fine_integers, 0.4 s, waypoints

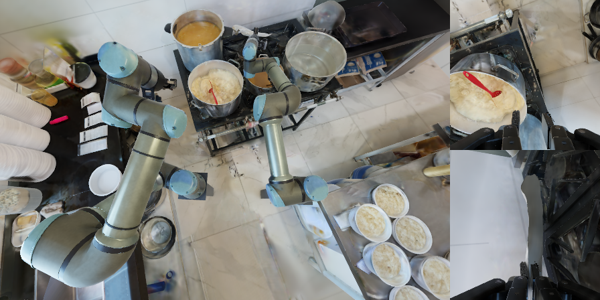R 1013 -55 145, 91 -19 -38, -37 8 -93, 6. L 373 366 409, 47 2 -88, 0 100 2, 27. Camera -70 92 971, 29 3 -96, 4 -100 -2
101287,-5503,14457,-13511,16681,-11230,601,37252,36576,40933,-4,26531,216,2738

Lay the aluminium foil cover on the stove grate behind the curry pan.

100850,-4968,5948,-15161,18481,-9356,20,37253,36575,40930,-4,26530,215,2699
